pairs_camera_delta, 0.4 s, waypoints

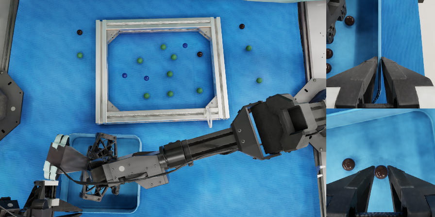R -183 141 737, -44 11 89, 21 -95 21, 14. L -207 248 686, 71 16 69, -2 98 -21, 3. Camera 791, 3 -21 -98

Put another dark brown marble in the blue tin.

R: position x=-2 y=+10 z=+11 rotation rx=+0.2 ry=-0.6 rz=-0.5 grip=-14 | L: position x=+0 y=+0 z=+0 rotation rx=+0.1 ry=+0.0 rz=+0.0 grip=-3
